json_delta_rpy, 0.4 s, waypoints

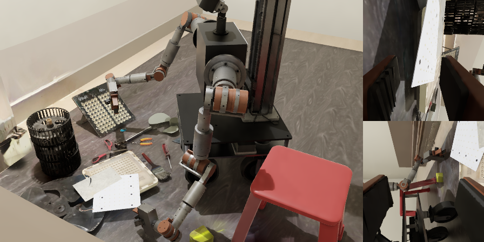R 602 -172 335, -17 97 -19, 6 -19 -98, 52. L 495 385 94, 58 -75 -32, 19 -27 95, 32. Base. Camera 391 1519 1386, -8 -82 -56, -100 9 0

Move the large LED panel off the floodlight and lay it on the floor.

{"right": {"position": {"x": -3.3, "y": 9.9, "z": -2.0}, "rotation": {"roll": 2.5, "pitch": 1.3, "yaw": -0.4}}, "left": {"position": {"x": -10.1, "y": -12.4, "z": -8.3}, "rotation": {"roll": -2.2, "pitch": -0.4, "yaw": -0.1}, "grip": 0.43}}
